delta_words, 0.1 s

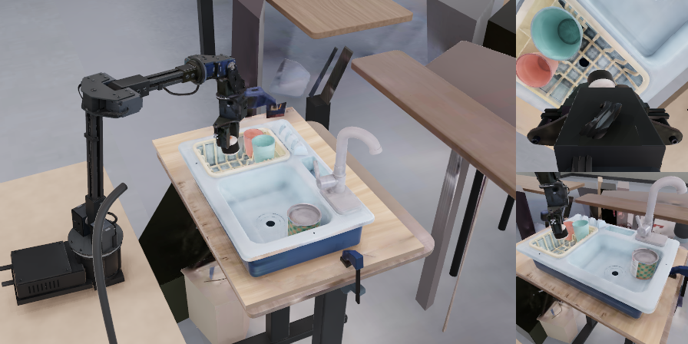R -69 684 1041, -1 100 -5, -41 -5 -91, 28. Camera 824, 0 60 80, 100 1 0

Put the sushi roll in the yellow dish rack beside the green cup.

R left 2 down 17 away 5 ccw 3 close 6
